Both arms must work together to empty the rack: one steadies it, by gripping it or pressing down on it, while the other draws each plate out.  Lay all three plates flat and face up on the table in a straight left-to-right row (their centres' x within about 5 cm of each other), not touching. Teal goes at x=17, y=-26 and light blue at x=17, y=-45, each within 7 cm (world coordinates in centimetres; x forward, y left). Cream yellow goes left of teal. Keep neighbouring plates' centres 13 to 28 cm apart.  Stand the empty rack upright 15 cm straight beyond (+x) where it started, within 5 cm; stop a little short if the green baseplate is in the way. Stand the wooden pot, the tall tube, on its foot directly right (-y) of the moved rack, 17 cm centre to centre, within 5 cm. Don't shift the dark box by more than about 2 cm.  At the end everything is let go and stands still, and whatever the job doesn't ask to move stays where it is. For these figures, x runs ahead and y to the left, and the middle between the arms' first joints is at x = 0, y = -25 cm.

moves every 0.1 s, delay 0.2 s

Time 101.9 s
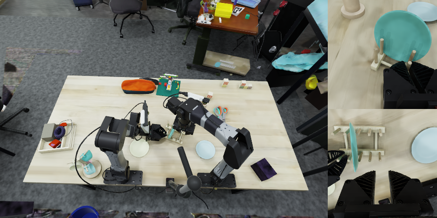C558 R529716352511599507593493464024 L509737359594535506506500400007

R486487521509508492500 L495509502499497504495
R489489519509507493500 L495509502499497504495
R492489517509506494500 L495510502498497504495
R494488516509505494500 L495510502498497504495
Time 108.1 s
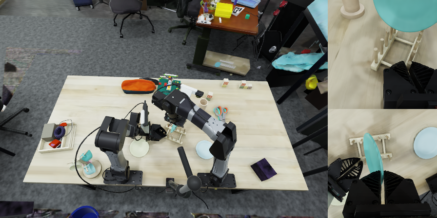C558 R523704357521596516587489452004 L509737358594535505506500400007

R507494478500495512497 L495488516499497504495
R512495468500492517497 L495484530500497503495
R513493464501490521497 L496482544503497502495
R511496473500492515497 L498484540506497501495
R508507476499491514497 L500487542507499500495
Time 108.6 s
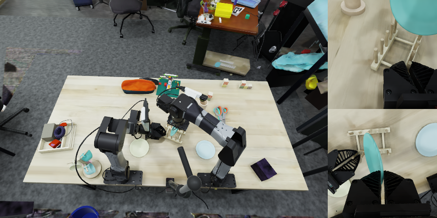C558 R525703350505598519591504458004 L508736363592539505508493401007

R506517479498491516497 L502488544506500498495
R509516481497492512497 L501488540506500498495
R508515482498491515497 L501488541506501498495
R503520485500490519497 L502487544506501498495
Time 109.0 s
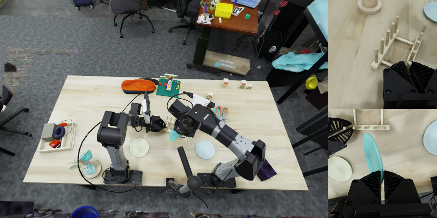C558 R526705345490598519592516465004 L508736373591540507511493401007

R506530483498488520497 L502488550508501498495
R504534482498486521497 L501488545507501498495
R501539483498485522497 L501490538507501497495
R498542482498484523497 L501492533507501497495
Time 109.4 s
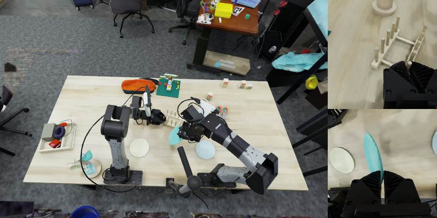C558 R528713343467592520589537473004 L508736386591541507511492401007

R497542482498483523497 L501496525506502497495
R495541481498482524497 L501500521506502498495
R494525482499485518497 L500499514505501498495
R493521482499486517497 L500504510503501498495
